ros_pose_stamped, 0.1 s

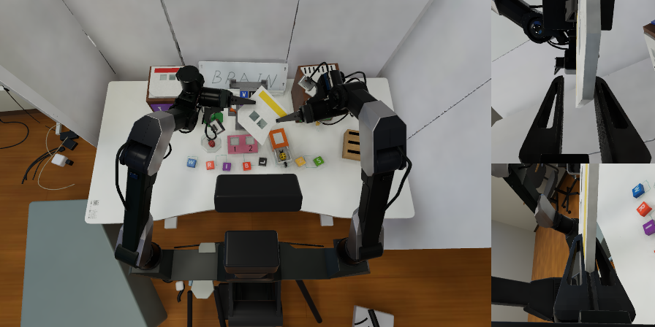R 359 -101 273, -14 97 -19, 48 -10 -87, 5. L 408 -14 293, -17 -98 3, 49 -11 -87, 29. Camera -10 8 983, 32 0 -95, -2 -100 0
right_pose: {position: {x: 0.3590, y: -0.1013, z: 0.2735}, orientation: {x: -0.733, y: -0.239, z: -0.106, w: 0.629}}
right_gripper: {position: 0.0054}
left_pose: {position: {x: 0.4081, y: -0.0141, z: 0.2932}, orientation: {x: 0.236, y: 0.655, z: -0.707, w: 0.125}}
left_gripper: {position: 0.0291}

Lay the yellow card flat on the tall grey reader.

right_pose: {position: {x: 0.3593, y: -0.1012, z: 0.2736}, orientation: {x: -0.733, y: -0.238, z: -0.105, w: 0.628}}
right_gripper: {position: 0.0000}
left_pose: {position: {x: 0.4082, y: -0.0139, z: 0.2927}, orientation: {x: 0.231, y: 0.657, z: -0.707, w: 0.125}}
left_gripper: {position: 0.0000}
